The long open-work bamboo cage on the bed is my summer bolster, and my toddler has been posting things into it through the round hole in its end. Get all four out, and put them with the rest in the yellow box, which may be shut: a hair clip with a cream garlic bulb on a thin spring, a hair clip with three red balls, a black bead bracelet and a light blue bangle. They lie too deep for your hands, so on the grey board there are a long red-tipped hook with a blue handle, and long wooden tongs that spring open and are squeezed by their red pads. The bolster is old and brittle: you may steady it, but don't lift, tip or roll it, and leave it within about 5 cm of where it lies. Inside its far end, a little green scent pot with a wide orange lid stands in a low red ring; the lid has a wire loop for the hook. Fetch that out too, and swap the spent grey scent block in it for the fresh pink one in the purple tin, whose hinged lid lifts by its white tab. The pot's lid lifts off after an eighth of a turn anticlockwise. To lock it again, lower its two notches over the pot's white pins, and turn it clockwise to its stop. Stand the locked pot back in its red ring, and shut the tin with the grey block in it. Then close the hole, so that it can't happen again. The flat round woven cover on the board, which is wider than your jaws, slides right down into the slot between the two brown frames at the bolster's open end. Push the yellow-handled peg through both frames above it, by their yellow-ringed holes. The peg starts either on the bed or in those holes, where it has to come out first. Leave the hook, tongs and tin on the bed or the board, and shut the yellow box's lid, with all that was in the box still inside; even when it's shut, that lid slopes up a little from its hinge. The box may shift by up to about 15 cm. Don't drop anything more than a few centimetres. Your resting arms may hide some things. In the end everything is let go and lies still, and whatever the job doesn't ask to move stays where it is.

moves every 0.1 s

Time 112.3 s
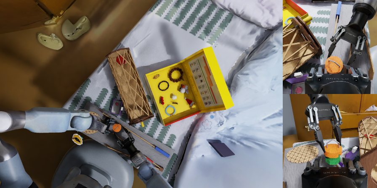C587 R461840219445533577581501558057e550747121 L460834219543588481458501409048e357712239

R498503506e498498513
R498502506
R501501504501500499460
R501500502501501500460
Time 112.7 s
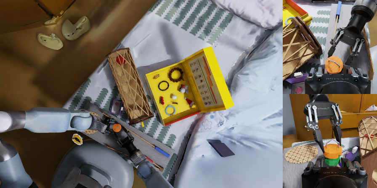C587 R461841221445533577581500558044e549746125 L460834219543588481458501409048e357712239

R501500500500500500460
R500500499500500500460
R500500500500500500460
R500500500500500500460
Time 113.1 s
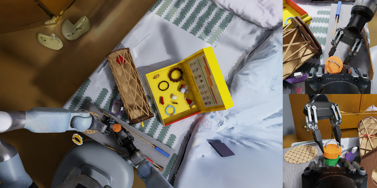C587 R461841221445533577581500558040e549747125 L460834219543588481458501409048e357712239

hold
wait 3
L501500501500495500490
L501500501500491500490
L500500499500486499490
